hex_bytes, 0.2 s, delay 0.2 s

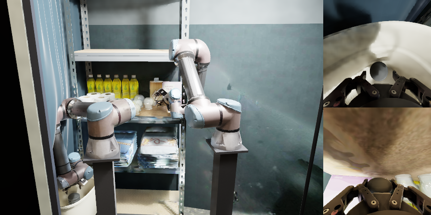R 4 517 1817, -28 47 84, -95 0 -31, 77. L -600 1041 1516, -18 96 23, 79 0 61, 87. Camera 546, 0 28 96, 100 0 0

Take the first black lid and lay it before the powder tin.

8457F68278008008009237BC7FB912800800800000
